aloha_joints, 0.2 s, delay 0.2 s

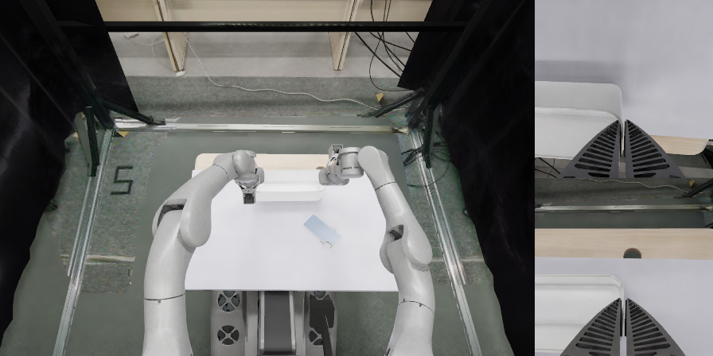R joints -13 -25 -58 -47 111 -70 -50, 691 -176 104, 30 6 -95, 4 -100 -5, 5. L joints -28 5 153 -63 0 -30 -25, 677 103 108, 34 -3 -94, -5 100 -5, 5. Camera 47 54 1314, 48 -1 -88, 1 -100 1
[-0.492, 0.084, 2.671, -1.095, 0.004, -0.531, -0.436, 0.04, -0.224, -0.430, -1.021, -0.828, 1.941, -1.221, -0.867, 0.04]

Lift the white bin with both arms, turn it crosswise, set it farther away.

[-0.411, 0.053, 2.674, -0.963, 0.055, -0.593, -0.389, 0.01, -0.216, -0.466, -1.131, -0.862, 2.004, -1.132, -0.846, 0.01]
